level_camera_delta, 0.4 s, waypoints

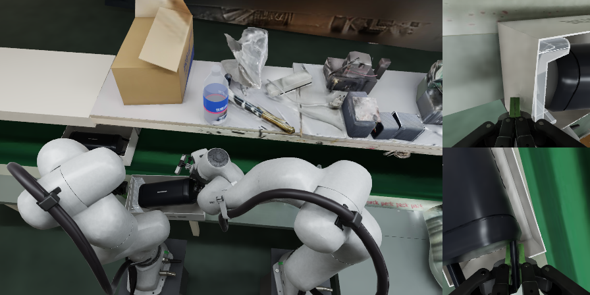R -85 1077 483, -25 95 17, 30 -9 95, 11. L -411 1144 448, 42 89 -18, 90 -43 -1, 1. Camera 1225, 1 85 52, 100 -1 0

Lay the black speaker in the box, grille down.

R476561504498500497489 L495506505502502500499
